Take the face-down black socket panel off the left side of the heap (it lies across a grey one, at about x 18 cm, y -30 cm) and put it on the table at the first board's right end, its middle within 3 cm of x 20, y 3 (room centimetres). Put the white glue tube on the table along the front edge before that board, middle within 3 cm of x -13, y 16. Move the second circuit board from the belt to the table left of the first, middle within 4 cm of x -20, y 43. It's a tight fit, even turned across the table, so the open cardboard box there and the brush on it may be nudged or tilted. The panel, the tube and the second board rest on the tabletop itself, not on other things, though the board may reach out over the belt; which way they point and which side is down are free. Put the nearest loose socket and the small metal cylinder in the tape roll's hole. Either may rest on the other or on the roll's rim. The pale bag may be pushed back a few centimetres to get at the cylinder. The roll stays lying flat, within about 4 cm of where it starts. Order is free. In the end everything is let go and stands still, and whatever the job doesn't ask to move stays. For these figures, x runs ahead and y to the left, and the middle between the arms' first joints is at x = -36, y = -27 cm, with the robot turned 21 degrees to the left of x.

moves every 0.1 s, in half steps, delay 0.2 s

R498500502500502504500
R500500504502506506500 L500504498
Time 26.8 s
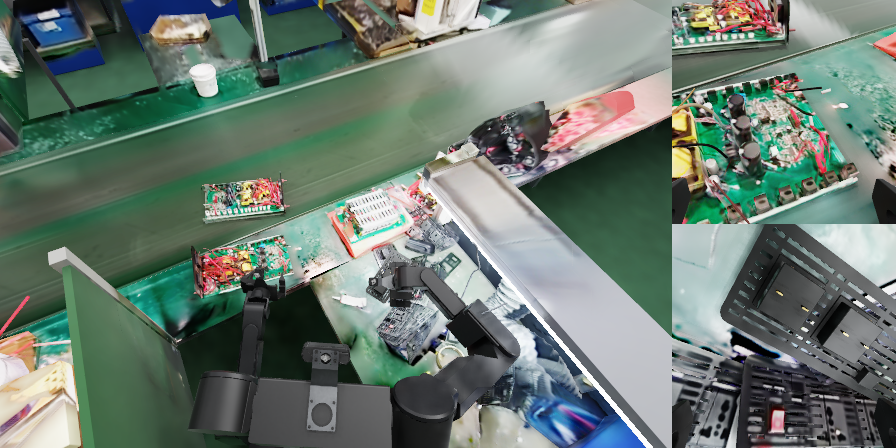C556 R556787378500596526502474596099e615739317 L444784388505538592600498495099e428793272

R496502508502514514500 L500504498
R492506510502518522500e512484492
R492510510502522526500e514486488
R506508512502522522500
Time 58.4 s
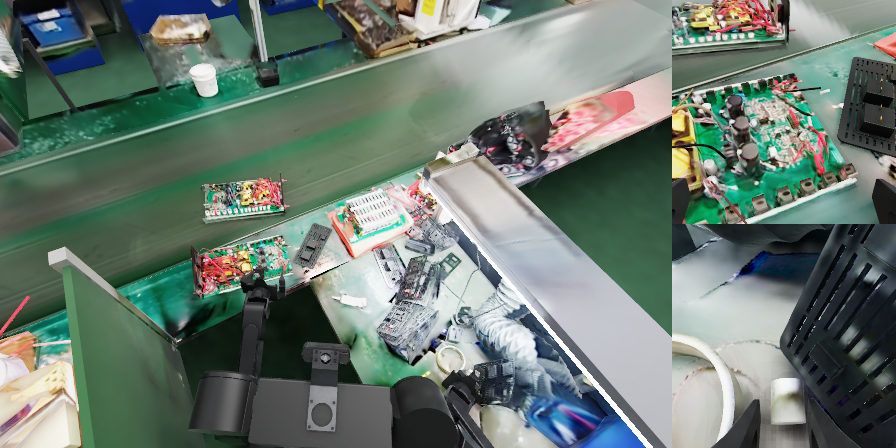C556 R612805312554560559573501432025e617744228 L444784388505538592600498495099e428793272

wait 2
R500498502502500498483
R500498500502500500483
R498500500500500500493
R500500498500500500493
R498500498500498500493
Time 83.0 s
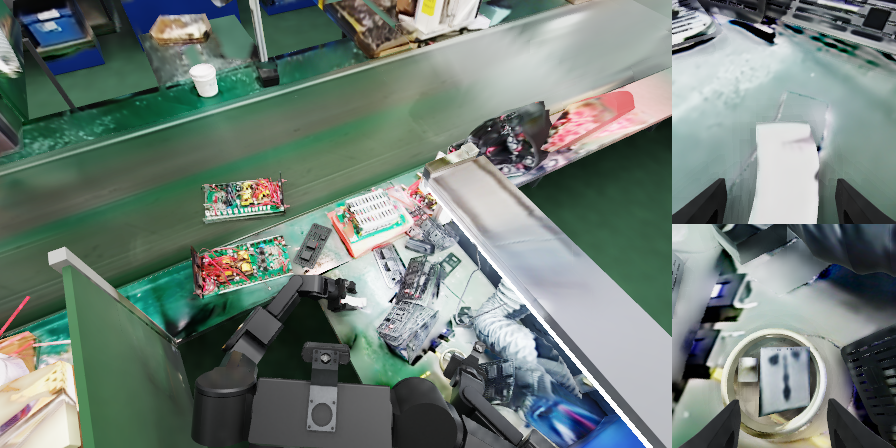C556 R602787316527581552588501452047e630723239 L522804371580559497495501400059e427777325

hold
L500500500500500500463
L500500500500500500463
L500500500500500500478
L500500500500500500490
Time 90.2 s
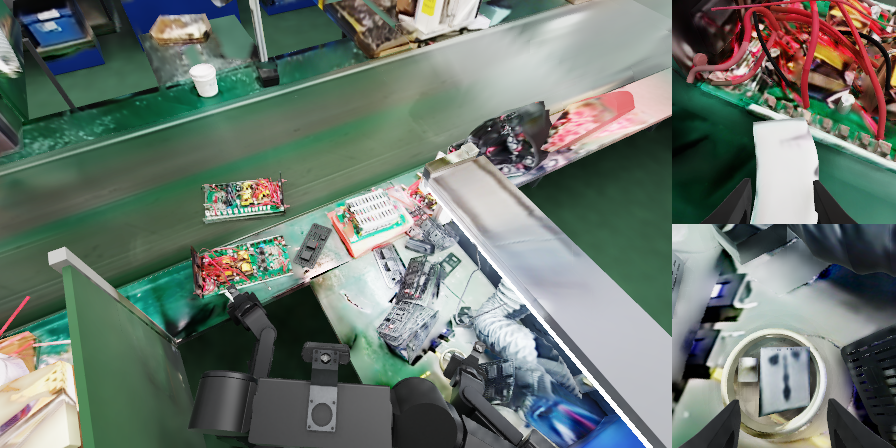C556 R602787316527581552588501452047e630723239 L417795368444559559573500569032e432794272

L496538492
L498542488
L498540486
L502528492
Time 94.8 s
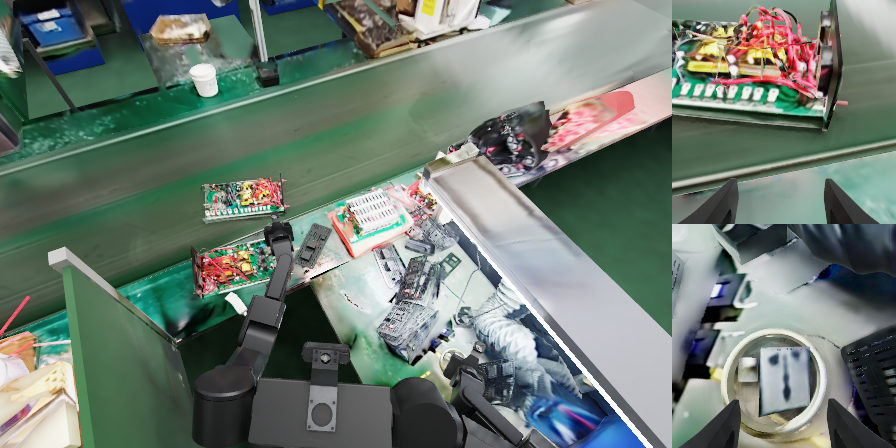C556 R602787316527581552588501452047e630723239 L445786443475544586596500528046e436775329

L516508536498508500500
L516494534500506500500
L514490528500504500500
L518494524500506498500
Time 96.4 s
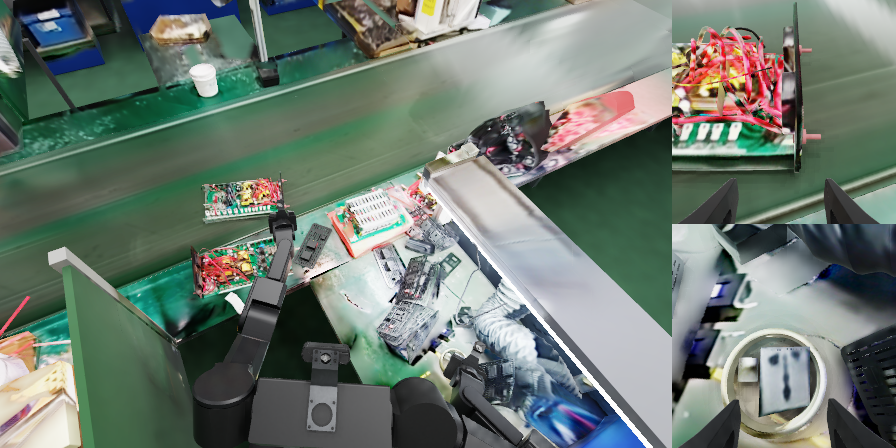C556 R602787316527581552588501452047e630723239 L449788456482544588598502519046e437766340

L506496502
hold
hold
L500500506500504500491
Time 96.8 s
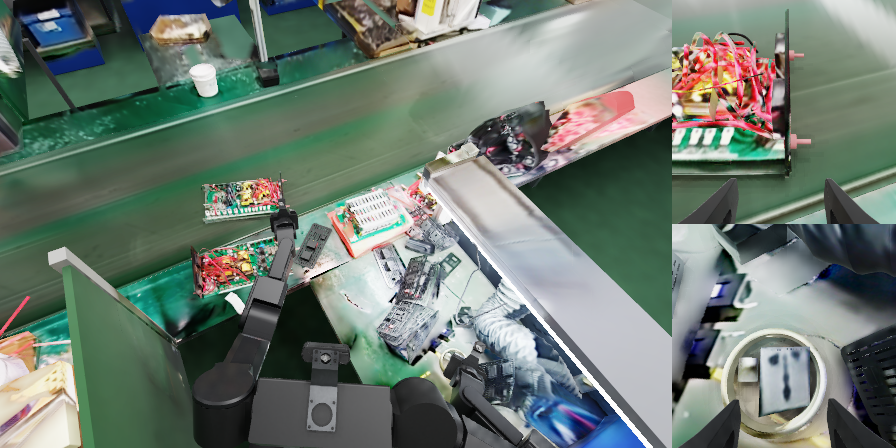C556 R602787316527581552588501452047e630723239 L451787457483543589598501518046e438765341

L500502514500506500491
L490504528502506502486
L484510536504508502492
L478514524
L476520516496500502500
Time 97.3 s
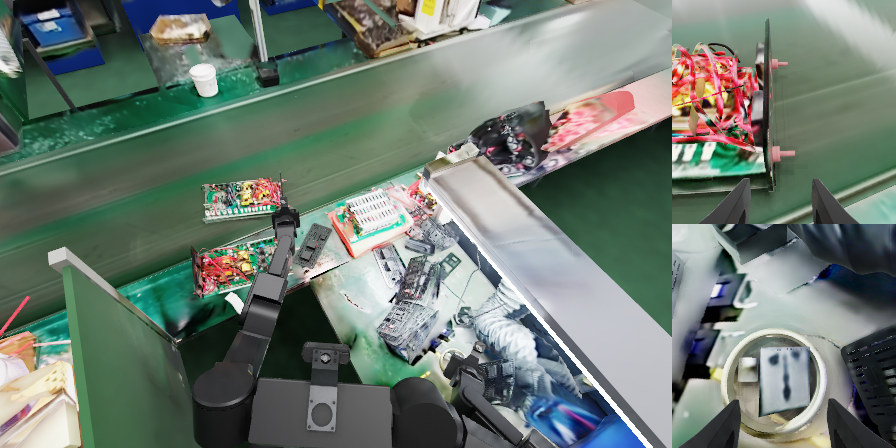C556 R602787316527581552588501452047e630723239 L454786461490541591599500511031e438762343

L482516518498502500500
L480512518498502500500
L480506514
L480510512
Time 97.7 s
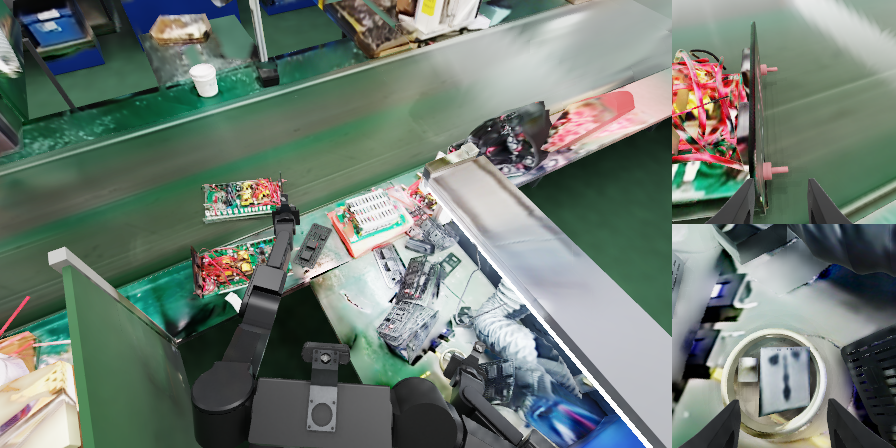C556 R602787316527581552588501452047e630723239 L454788465493540591600500507029e438757347

L480514510
L478518510
L480522506
L482518504
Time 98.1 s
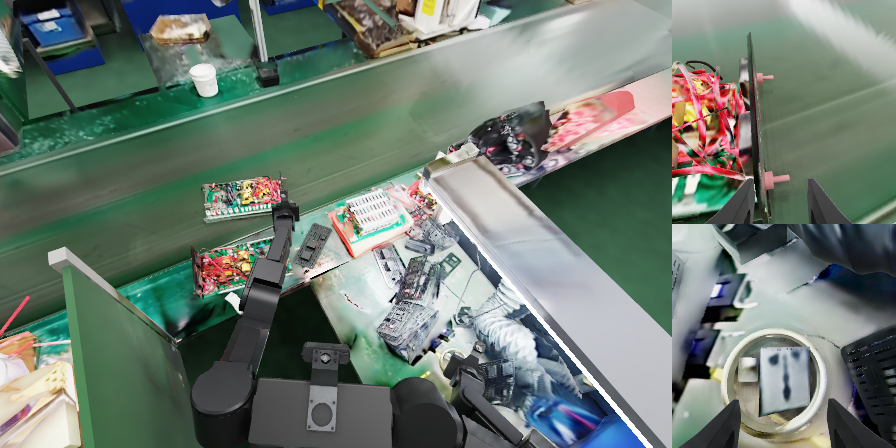C556 R602787316527581552588501452047e630723239 L453787468494539592600500506029e439752351

L484508502
L486506500
L490504498
L490504500
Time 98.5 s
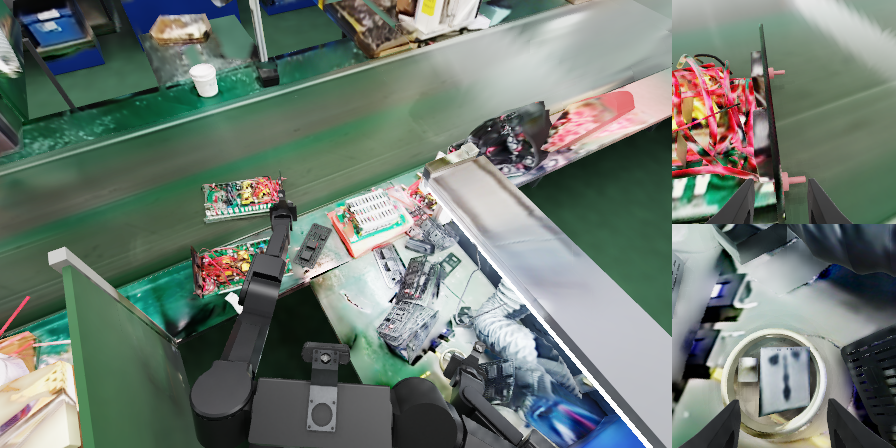C556 R602787316527581552588501452047e630723239 L451789469493540591600501508029e439748353

L490500500
L490502500
L492498500
L494500500
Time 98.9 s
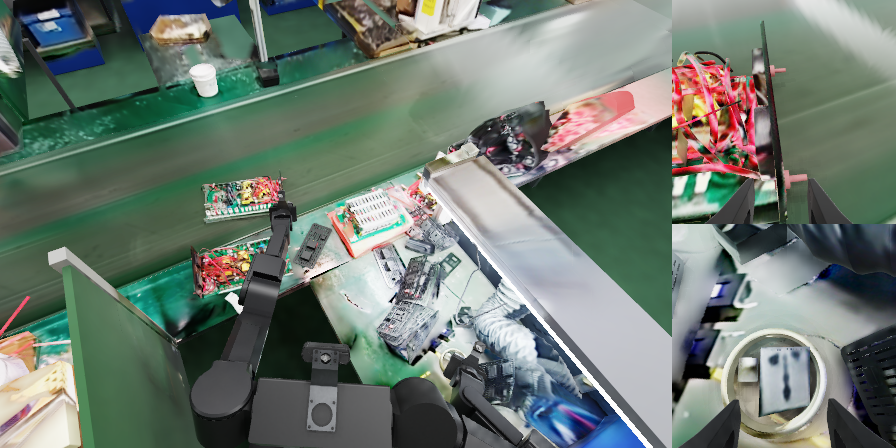C556 R602787316527581552588501452047e630723239 L450789469492541591600501508029e439748353

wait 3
L498498498500498500516
L496500496500498500516
L492492494502494500532
L486498488502490500525
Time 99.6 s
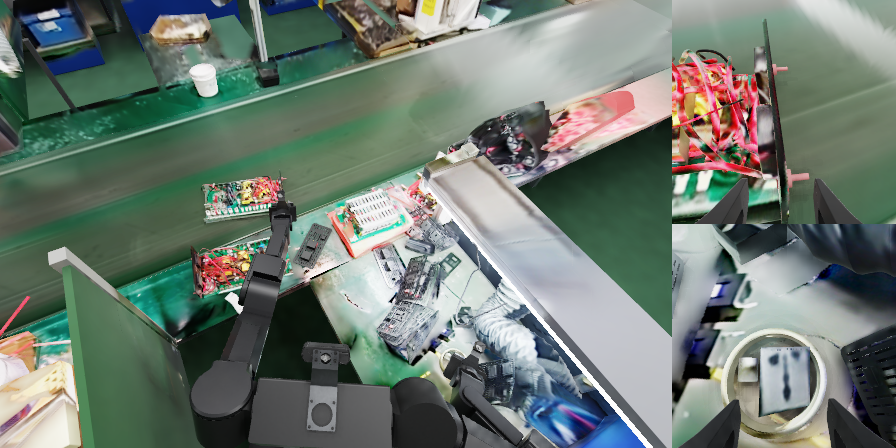C556 R602787316527581552588501452047e630723239 L450789469492541591600500509039e439748353

L486498490502492500529
L482496494500494500518
L476490498502494502525
L470490500502494502518
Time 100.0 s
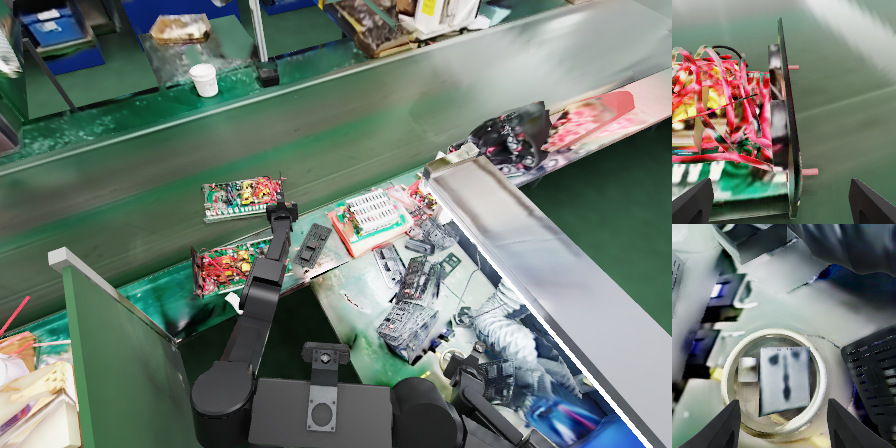C556 R602787316527581552588501452047e630723239 L448789467487541590599500514077e438751351

L470498498500496502510
L470500500
L474500504500496502500
L476500504
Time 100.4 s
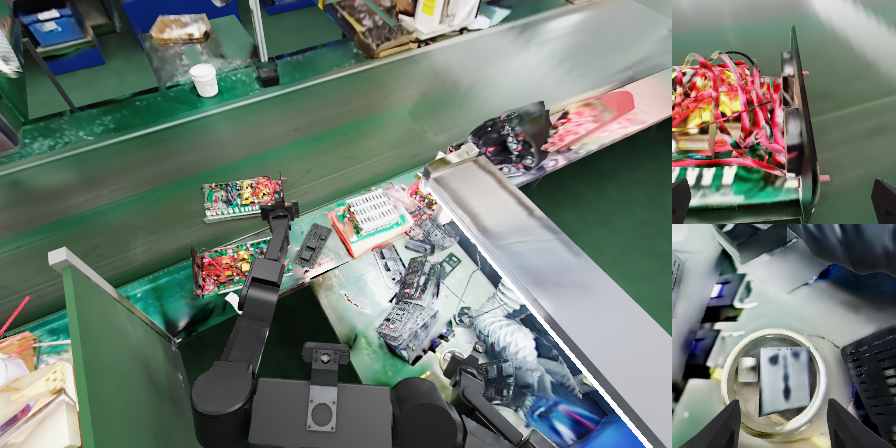C556 R602787316527581552588501452047e630723239 L446788468485540590599500516098e438752351

L480506506
L480504510
L482506508
L486510504
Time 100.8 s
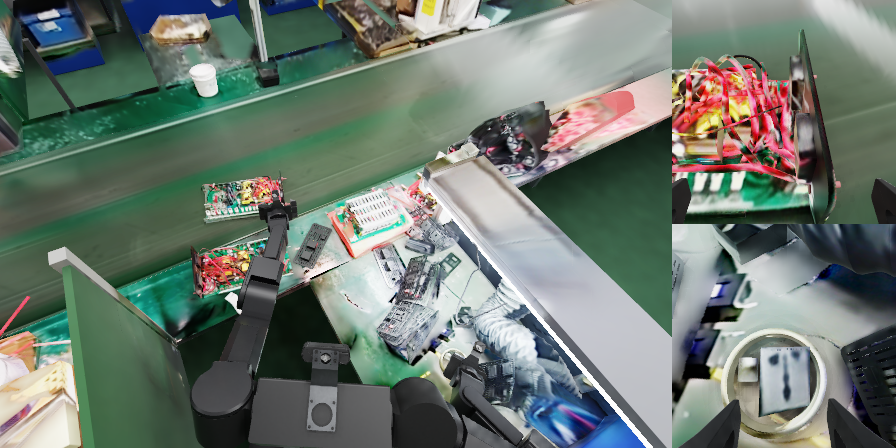C556 R602787316527581552588501452047e630723239 L444787469485539591599500517099e437750352

L490514498
L492512496
L496506498
L494506498
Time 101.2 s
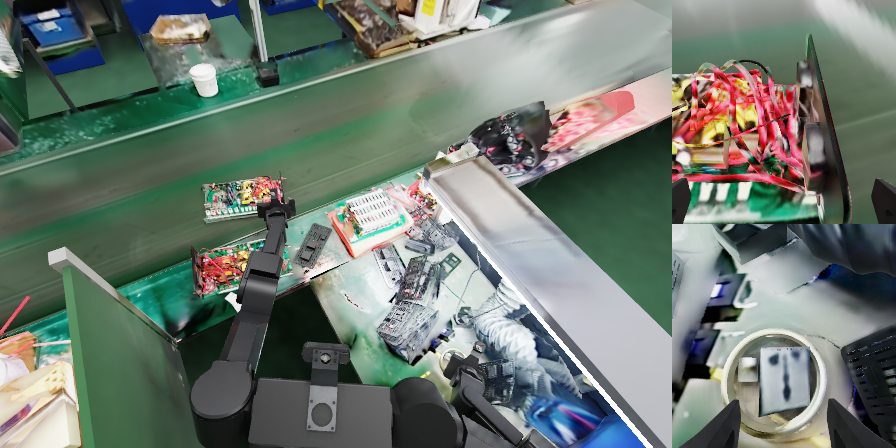C556 R602787316527581552588501452047e630723239 L442787470484540590598500517099e437746354

L496506498
L496504498
L496502500
hold
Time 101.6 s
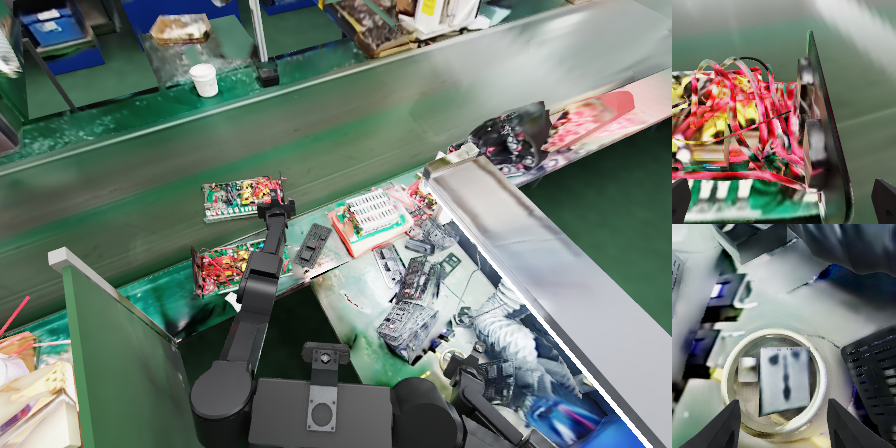C556 R602787316527581552588501452047e630723239 L442788470484540590598501518099e437746354

hold
hold
hold
hold
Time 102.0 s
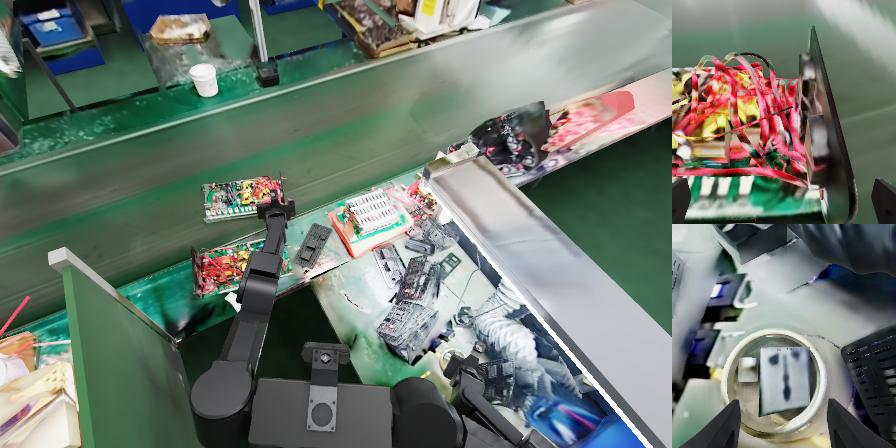C556 R602787316527581552588501452047e630723239 L442788470484541590598501518099e437746354

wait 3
L496502498
L494504498
L488506498
L484508496
L478514492
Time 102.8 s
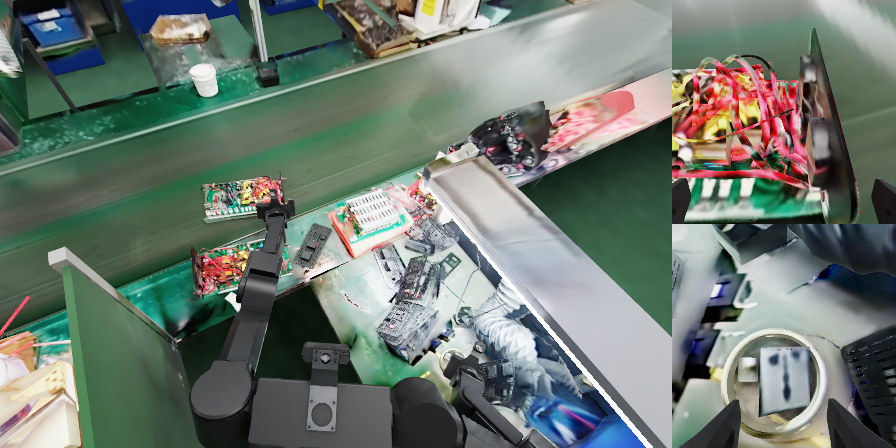C556 R602787316527581552588501452047e630723239 L441788470484540590598500517099e437746354

L476514492
L476514486
L476508486
L468506478502496500500
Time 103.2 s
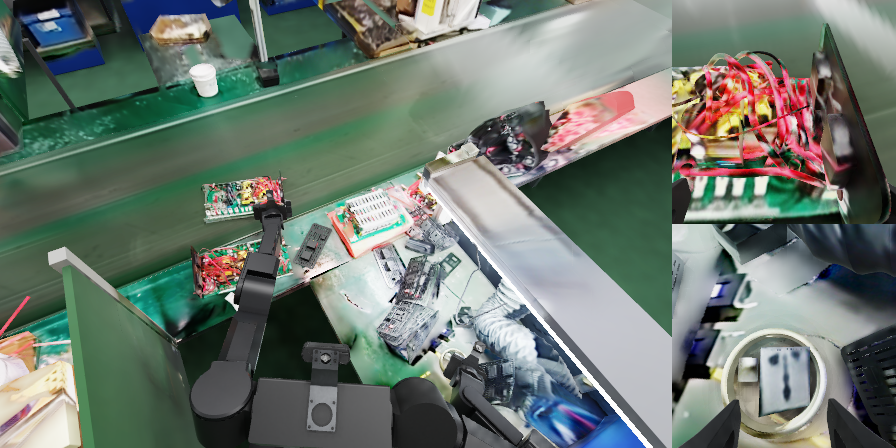C556 R602787316527581552588501452047e630723239 L438790469484541590599500517099e435748353

L460504472502492502500
L454504468502492502500
L448502468502492502500
L440500466502490504500
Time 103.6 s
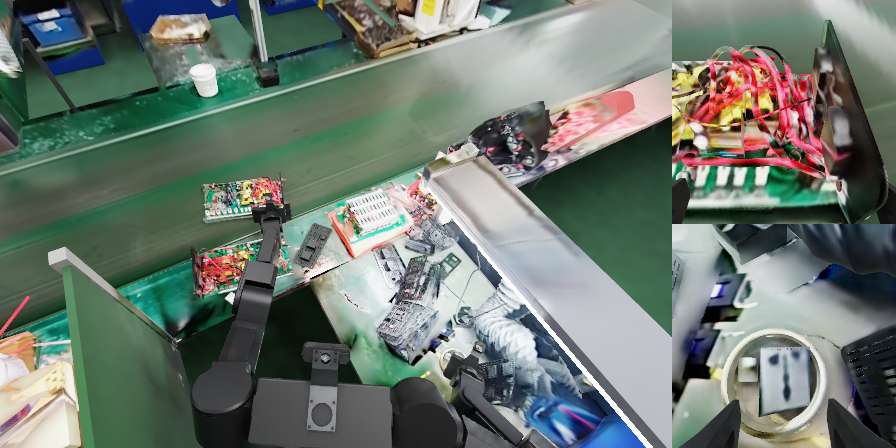C556 R602787316527581552588501452047e630723239 L438790465485541590598499517100e433756347

L434502464500488504500
L432500466502488504500
L432498468502490506500
L434500472500490506500
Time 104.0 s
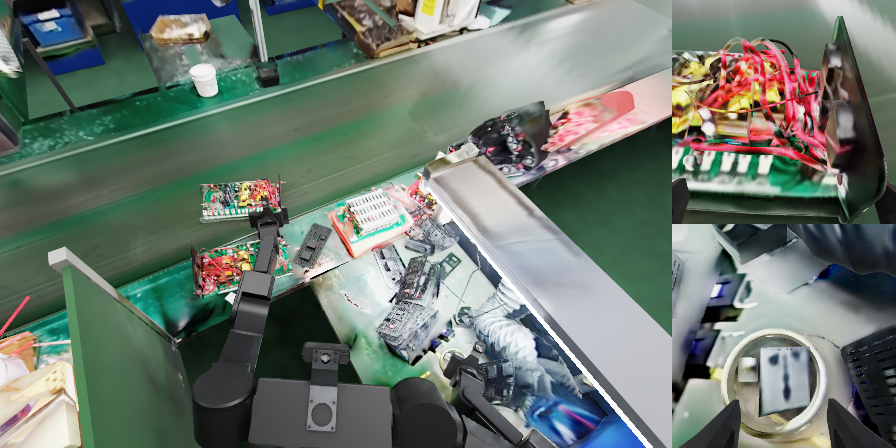C556 R602787316527581552588501452047e630723239 L435790461483541590598498519100e430762342

L436500476502490506500
L442498480502490504500
L440502478500490504500
L442502478500490504500
